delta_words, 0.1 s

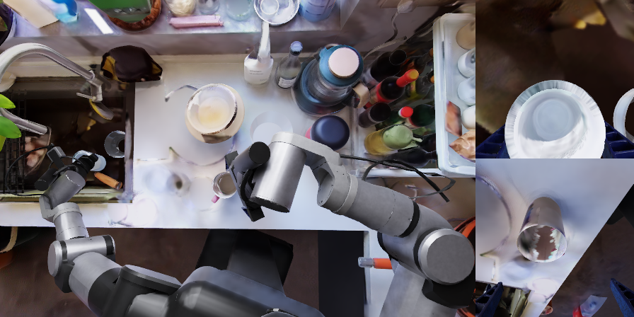R -36 716 -32, -25 96 -11, 39 0 -92, 103. L -652 1048 63, -31 85 43, 81 0 59, 74. Camera 1149, -5 100 6, 100 5 0

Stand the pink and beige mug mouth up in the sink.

R right 25 up 50 near 9 tipaway 1 open 1 L right 0 close 41
